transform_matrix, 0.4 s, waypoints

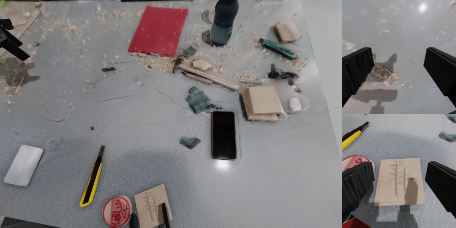R 397 -259 68, 29 71 -64, 93 -38 0, 72. L 356 437 141, 5 -3 -100, 0 -100 3, 72. Camera 517 -254 561, 19 33 -92, 77 -63 -7
right matrix: 0.243 0.926 0.290 0.397 0.597 -0.379 0.707 -0.259 0.765 0.001 -0.645 0.068; gripper: 0.072
left matrix: 0.999 -0.001 0.046 0.356 0.001 -1.000 -0.030 0.437 0.046 0.030 -0.998 0.141; gripper: 0.072

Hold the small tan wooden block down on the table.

right matrix: 0.244 0.925 0.290 0.397 0.596 -0.379 0.708 -0.260 0.765 0.001 -0.644 0.068
left matrix: 0.998 -0.035 0.045 0.358 -0.033 -0.999 -0.040 0.432 0.046 0.038 -0.998 0.140
